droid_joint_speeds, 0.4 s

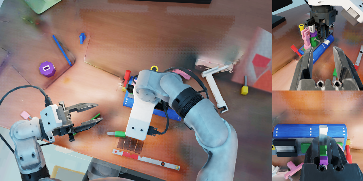R joints -90 -14 89 35 4 -35 72, 259 25 83, -12 2 -99, 2 100 2, 12. L joints 12 14 38 -39 -11 37 -88, 199 131 156, 55 -82 -15, -82 -56 5, 32. Camera 97 3 961, 22 6 -97, 26 -96 0

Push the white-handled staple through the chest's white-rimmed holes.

[-0.01, 0.06, 0.02, 0.19, 0.09, -0.14, 0.02, 0.89, 0.00, 0.00, 0.00, 0.00, 0.00, 0.00, 0.00, 0.62]
